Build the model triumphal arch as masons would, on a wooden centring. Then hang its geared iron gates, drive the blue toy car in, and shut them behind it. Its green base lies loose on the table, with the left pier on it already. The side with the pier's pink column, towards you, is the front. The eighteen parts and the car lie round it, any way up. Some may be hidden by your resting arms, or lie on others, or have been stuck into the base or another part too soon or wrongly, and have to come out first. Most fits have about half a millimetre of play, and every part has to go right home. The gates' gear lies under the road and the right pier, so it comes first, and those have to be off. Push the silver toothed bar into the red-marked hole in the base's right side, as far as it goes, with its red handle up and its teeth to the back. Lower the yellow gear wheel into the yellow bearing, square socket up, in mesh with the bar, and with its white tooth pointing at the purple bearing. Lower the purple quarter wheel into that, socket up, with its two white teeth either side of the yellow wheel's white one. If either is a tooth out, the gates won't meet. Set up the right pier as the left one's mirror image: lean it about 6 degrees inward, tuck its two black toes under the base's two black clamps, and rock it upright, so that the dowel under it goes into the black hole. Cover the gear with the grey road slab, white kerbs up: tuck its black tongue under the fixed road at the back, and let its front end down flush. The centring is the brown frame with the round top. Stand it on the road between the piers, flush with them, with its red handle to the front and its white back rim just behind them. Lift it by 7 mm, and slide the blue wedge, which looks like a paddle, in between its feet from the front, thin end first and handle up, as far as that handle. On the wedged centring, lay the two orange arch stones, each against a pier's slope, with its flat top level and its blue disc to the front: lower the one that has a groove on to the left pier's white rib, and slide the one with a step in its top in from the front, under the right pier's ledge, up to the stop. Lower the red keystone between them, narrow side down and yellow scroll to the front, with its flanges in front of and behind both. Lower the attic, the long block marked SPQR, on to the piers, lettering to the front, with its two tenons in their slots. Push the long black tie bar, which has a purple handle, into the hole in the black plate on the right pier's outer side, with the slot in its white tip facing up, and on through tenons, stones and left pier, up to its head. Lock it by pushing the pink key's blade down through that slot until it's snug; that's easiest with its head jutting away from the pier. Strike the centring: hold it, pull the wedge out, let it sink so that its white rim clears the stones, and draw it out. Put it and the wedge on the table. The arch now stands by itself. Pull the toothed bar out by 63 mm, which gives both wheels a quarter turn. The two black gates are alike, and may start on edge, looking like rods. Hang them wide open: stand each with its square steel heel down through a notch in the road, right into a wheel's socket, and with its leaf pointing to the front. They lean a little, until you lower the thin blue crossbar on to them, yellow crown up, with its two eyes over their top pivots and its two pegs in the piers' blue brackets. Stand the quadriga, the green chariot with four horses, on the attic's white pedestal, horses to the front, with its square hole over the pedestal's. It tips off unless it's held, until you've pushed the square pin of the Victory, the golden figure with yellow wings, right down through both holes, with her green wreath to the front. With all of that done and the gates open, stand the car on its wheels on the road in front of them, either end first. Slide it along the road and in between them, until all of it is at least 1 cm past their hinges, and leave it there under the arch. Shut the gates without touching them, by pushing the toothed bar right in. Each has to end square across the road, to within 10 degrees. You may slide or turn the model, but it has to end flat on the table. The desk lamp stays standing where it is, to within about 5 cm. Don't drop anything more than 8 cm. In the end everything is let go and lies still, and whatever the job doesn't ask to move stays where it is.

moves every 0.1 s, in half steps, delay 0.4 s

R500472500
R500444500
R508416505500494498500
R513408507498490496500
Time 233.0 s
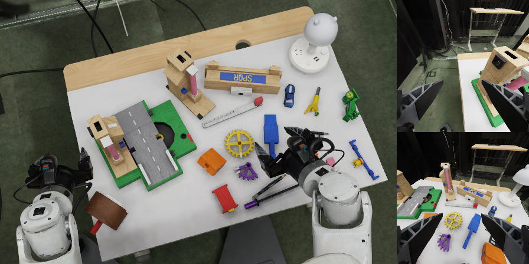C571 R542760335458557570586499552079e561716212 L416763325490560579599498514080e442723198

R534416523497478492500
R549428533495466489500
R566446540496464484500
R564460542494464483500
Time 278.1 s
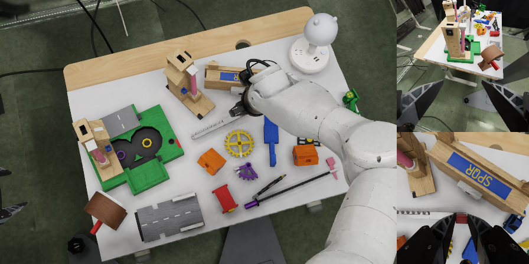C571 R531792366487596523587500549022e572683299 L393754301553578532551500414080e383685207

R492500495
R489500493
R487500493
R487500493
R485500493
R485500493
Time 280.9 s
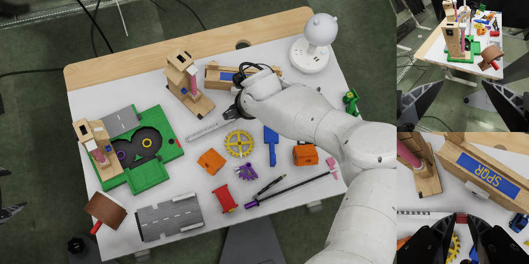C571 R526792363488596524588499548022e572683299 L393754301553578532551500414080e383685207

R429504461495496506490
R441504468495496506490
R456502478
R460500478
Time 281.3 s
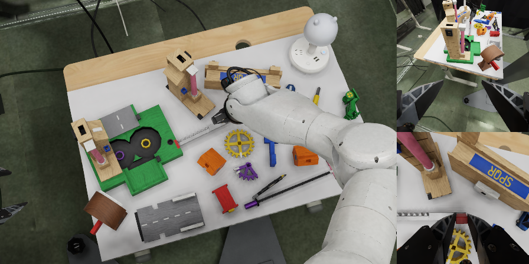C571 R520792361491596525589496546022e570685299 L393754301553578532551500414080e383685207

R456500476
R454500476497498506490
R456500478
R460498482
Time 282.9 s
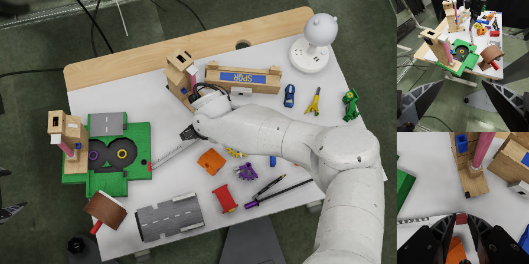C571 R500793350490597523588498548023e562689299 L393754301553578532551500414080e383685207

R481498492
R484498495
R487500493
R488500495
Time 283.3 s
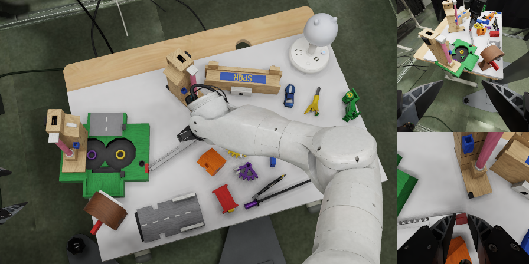C571 R498793349490597523588498548023e561690299 L393754301553578532551500414080e383685207

R496500498
hold
hold
hold
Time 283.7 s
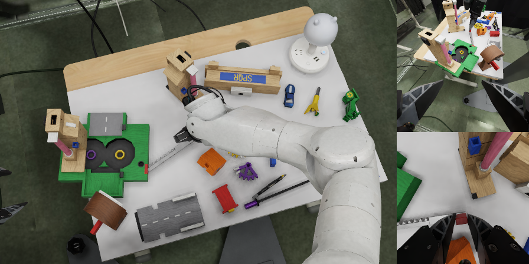C571 R496793348488597523588499548023e561690299 L393754301553578532551500414080e383685207

R508500503
R515500507
R525500512
R531498515
R531498517502502498490
R531498517
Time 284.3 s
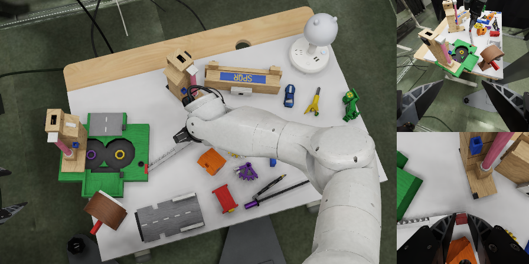C571 R496793348487597522588500548023e561690299 L393754301553578532551500414080e383685207

R529500515500502498490
R531500517
R529500517
R531500515500502498490
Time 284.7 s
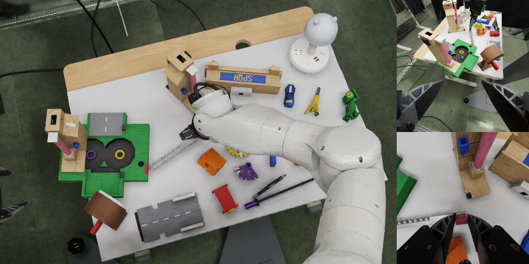C571 R500792350487597522588500548023e563689299 L393754301553578532551500414080e383685207

R531498515
R531498515502504498490
R529500515
R529500515
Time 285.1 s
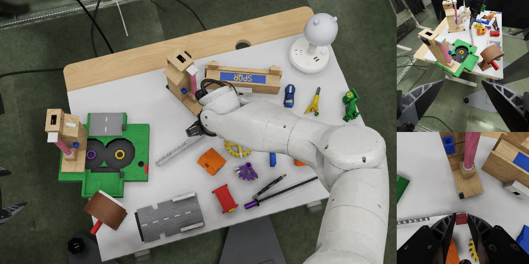C571 R504793352488597522588500547023e565688299 L393754301553578532551500414080e383685207

R529500515
R531500515
R531500515
R531500515
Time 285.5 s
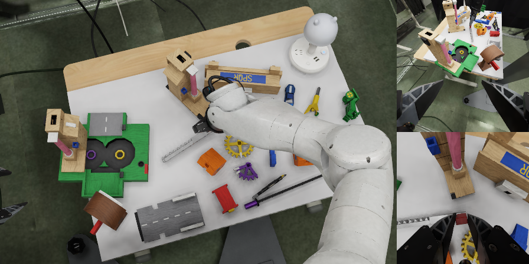C571 R509792355488597523589500546023e566687299 L393754301553578532551500414080e383685207

R531498515
R531498515
R531498515
R531500515
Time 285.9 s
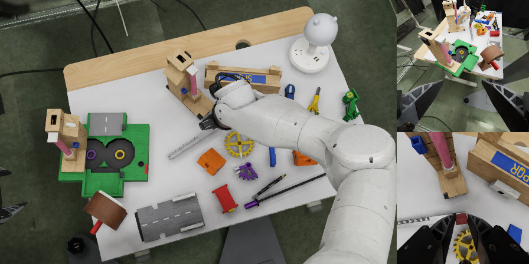C571 R513793357488597523589500546023e568687299 L393754301553578532551500414080e383685207

R531500513
R531498513
R531498515
R531498515
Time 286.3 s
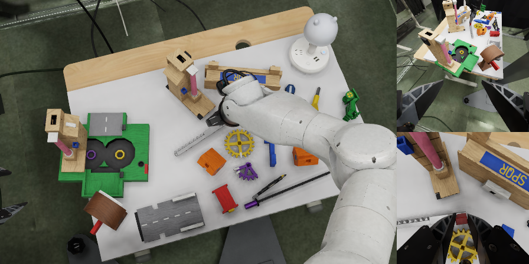C571 R518793360488597523589500546023e569685299 L393754301553578532551500414080e383685207

R529500515
R529500515
R531498515
R531498513
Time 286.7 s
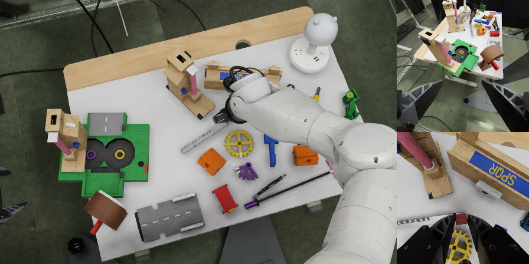C571 R522792361488597523589500546023e570685299 L393754301553578532551500414080e383685207

R523498510
R519500508
R519500508
R521500510
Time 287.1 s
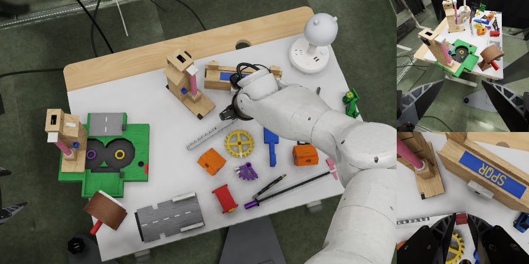C571 R526792364488597523589500546023e571684299 L393754301553578532551500414080e383685207

R515498507
R513498507
R515498507
R519498508
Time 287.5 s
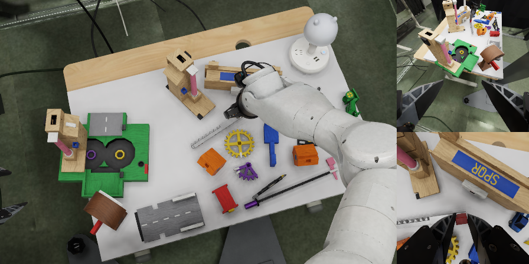C571 R529793365488597523589500546023e571684299 L393754301553578532551500414080e383685207

R519498508
R516500505
R510500503
R508500503
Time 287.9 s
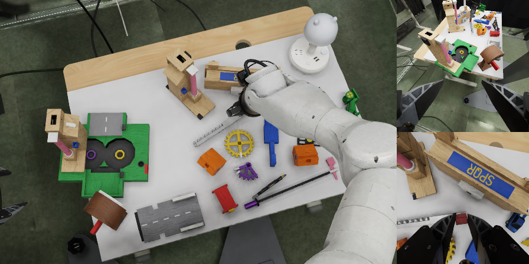C571 R530792366488597523589500546023e571683299 L393754301553578532551500414080e383685207

R508500503
R506500503
R504498500
R504498500
